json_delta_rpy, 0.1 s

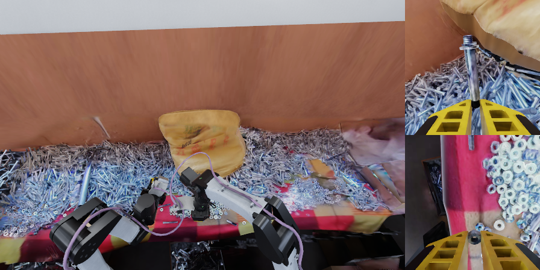R 246 12 390, -9 14 -99, 99 9 -8, 12. L 373 200 423, 99 3 -15, -4 -90 -43, 7. Camera -63 -19 1189, 69 3 -73, 6 -100 1

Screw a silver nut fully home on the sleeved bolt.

{"right": {"position": {"x": 0.8, "y": -0.2, "z": 9.6}, "rotation": {"roll": 0.9, "pitch": -0.7, "yaw": 2.3}, "grip": 0.00}, "left": {"position": {"x": -4.7, "y": -8.1, "z": 0.3}, "rotation": {"roll": 0.0, "pitch": 0.0, "yaw": -1.3}, "grip": 0.00}}
